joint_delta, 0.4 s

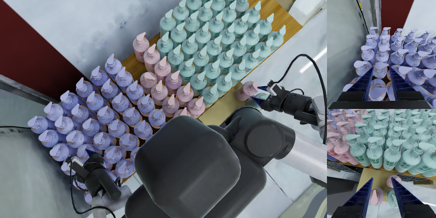R joints 66 -35 -25 -91 39 -49 -22, 14 -497 198, 73 10 -67, 15 -99 1, 55. L joints 20 33 -22 -145 -16 64 46, 331 240 260, 80 7 -59, 9 -100 0, 49. Camera 119 -17 1230, 12 -12 -99, -69 -72 0

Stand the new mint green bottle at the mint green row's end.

R442553507640479478461501 L500500500500500500500501
